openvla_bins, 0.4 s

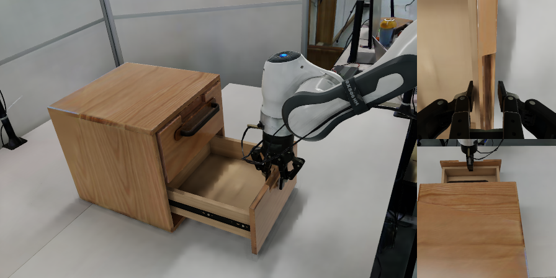R 173 112 984, 4 83 55, 87 24 -43, 34. Camera 765, -9 -84 -53

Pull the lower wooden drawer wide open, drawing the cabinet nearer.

135 130 124 128 128 129 99
